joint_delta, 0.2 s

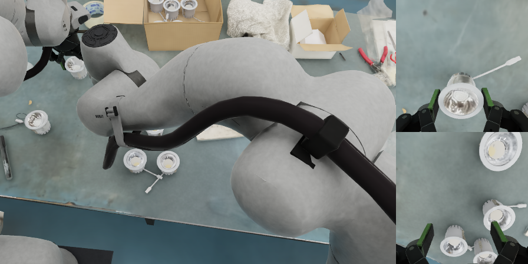R joints 42 29 8 -106 -6 134 20, 412 184 99, -1 -1 -100, 59 -81 0, 85. L joints 3 28 5 -114 -3 143 3, 611 385 69, 2 1 -100, 14 -99 -1, 64. Camera 4 -1 888, 46 -3 -89, 9 -99 7

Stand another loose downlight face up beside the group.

R490388544314490578384501 L464396511448508437363459
